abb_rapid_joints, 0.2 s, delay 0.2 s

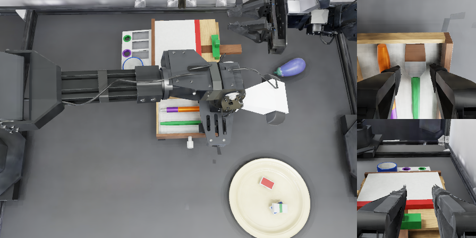R joints -58 16 43 -59 -73 27, 260 -103 175, 5 100 1, 100 -5 -1, 26. L joints 7 41 -29 1 82 7, 71 -49 75, 1 7 -100, -100 -1 -1, 31. Camera -116 8 679, 30 1 -95, -1 -100 -1
T_ROB_R: MoveAbsJ [-57.7,15.7,43.2,-58.9,-72.7,26.7], vmax, fine, tool0;
T_ROB_R: g_MoveTo 26.2;
T_ROB_L: MoveAbsJ [6.7,41.2,-29.2,1.1,82.1,6.5], vmax, fine, tool0;
T_ROB_L: g_MoveTo 30.6;

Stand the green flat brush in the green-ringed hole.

T_ROB_R: g_MoveTo 27.3;
T_ROB_L: MoveAbsJ [6.6,41.8,-29.6,1.0,82.1,6.4], vmax, fine, tool0;
T_ROB_L: g_MoveTo 29.0;
